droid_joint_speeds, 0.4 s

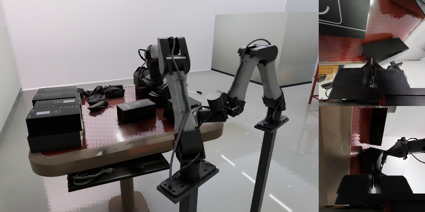R joints 75 118 47 49 52 -72, 259 48 63, 91 33 -24, 23 8 97, 0. L joints -27 124 112 -63 13 -34, 378 57 105, 12 -31 -94, 7 -95 32, 0. Camera -371 769 469, 70 -62 -36, -67 -74 -1

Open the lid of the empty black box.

[0.00, 0.00, 0.00, 0.01, 0.00, 0.00, 1.00, 0.00, 0.01, 0.00, 0.01, 0.00, 0.00, 1.00]
